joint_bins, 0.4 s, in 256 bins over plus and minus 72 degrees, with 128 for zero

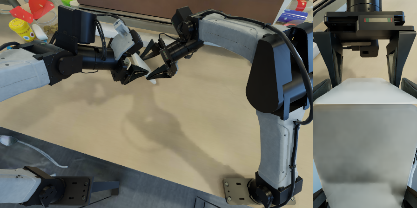R joints 24 132 109 -54 -70 96, 367 30 156, -32 89 -34, -92 -38 -12, 74. L joints -25 90 63 -13 31 31, 355 46 196, 38 -75 -55, -92 -38 -12, 74. Camera 31 -13 562, 44 2 -90, 0 -100 -2

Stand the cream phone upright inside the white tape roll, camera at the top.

128 129 129 127 128 128 255 128 128 128 128 128 128 87
